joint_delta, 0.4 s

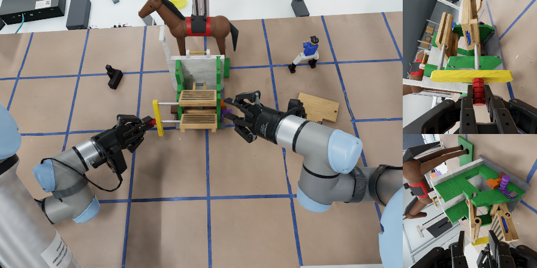R joints 88 -69 138 -214 -46 90, 519 -68 178, 60 68 -42, -59 2 -81, 39. L joints -70 -133 -139 49 25 111, 531 173 89, 61 -73 -30, -43 1 -90, 20. Camera 175 -20 791, 40 4 -91, -2 -100 -5

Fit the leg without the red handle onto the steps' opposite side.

R500500500500500500501 L484497505522512475480
